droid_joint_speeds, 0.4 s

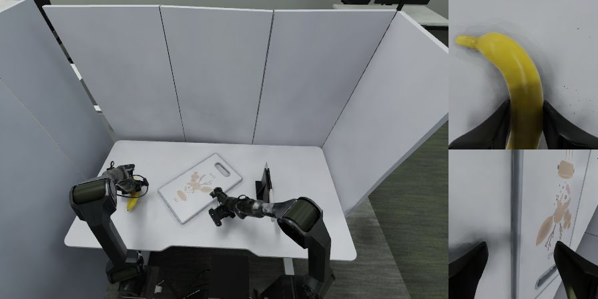R joints 49 114 -54 12 -8 -101, 308 44 43, 47 51 -72, 49 53 69, 75. L joints 23 108 -57 -7 27 13, 347 433 20, 24 6 -97, 25 -97 0, 33. Camera -127 -16 912, 65 4 -76, 7 -100 0

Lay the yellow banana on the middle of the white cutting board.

[0.01, -0.21, -0.01, -0.14, 0.18, 0.46, 0.24, -0.13, -0.14, -0.03, 0.10, 0.16, -0.23, 0.76]
